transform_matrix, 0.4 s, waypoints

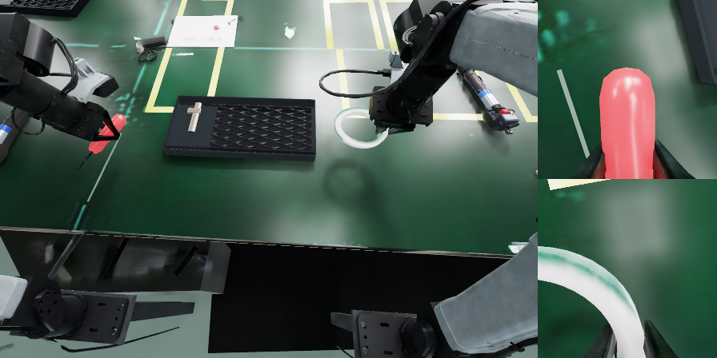R 385 -275 88, 16 -2 -99, -11 -99 0, 18. L 349 310 92, 24 -12 -96, -31 -95 4, 25. Camera 45 -69 521, 44 6 -90, 6 -100 -3
right matrix: 0.980 -0.111 0.163 0.385 -0.110 -0.994 -0.018 -0.275 0.164 0.000 -0.986 0.088; gripper: 0.018
left matrix: 0.918 -0.312 0.244 0.349 -0.290 -0.949 -0.124 0.310 0.270 0.043 -0.962 0.092; gripper: 0.025

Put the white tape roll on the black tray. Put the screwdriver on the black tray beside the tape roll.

right matrix: 0.975 -0.135 0.178 0.423 -0.133 -0.991 -0.027 -0.136 0.180 0.002 -0.984 0.097; gripper: 0.003
left matrix: 0.817 -0.512 0.267 0.426 -0.484 -0.859 -0.165 0.154 0.314 0.006 -0.949 0.097; gripper: 0.014
